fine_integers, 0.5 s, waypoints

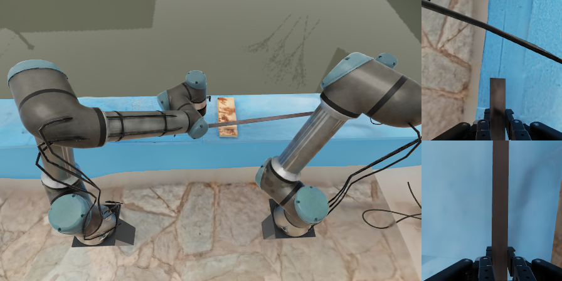R 504 -771 83, 0 0 -100, -99 -11 0, 23. L 426 -20 83, 0 0 -100, 99 10 0, 23. Camera -179 -41 984, 50 -3 -86, -4 -100 1
50365,-77068,8333,23381,-20936,-52,2285,42595,-1999,8257,-21010,-23315,-46,2334

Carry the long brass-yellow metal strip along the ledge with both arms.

52898,-98015,6966,23181,-21150,-82,39,45856,-23019,7015,-21203,-23237,-38,0
